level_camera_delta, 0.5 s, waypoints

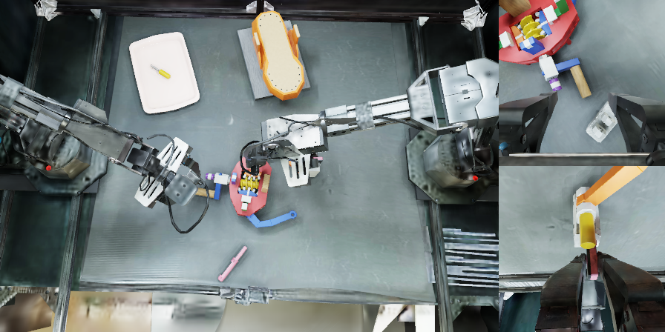R 159 857 261, 49 87 3, -5 -1 100, 9. L -130 859 204, 44 89 -12, -56 17 -81, 58. Camera 937, 1 96 28, 100 -1 0

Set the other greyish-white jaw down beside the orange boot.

R500501500500500500511 L489496479526525528501
